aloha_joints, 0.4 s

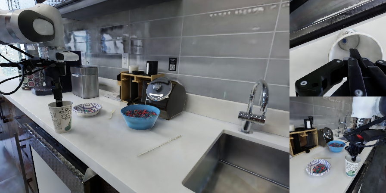R joints 5 -21 14 -150 5 131 46, 382 128 111, -1 -1 -100, 53 84 -1, 2. Camera 31 -448 308, 85 47 -26, 49 -87 2
[0.084, -0.362, 0.244, -2.626, 0.092, 2.278, 0.807, 0.03]

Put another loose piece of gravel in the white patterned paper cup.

[0.081, -0.317, 0.251, -2.648, 0.093, 2.358, 0.821, 0.02]
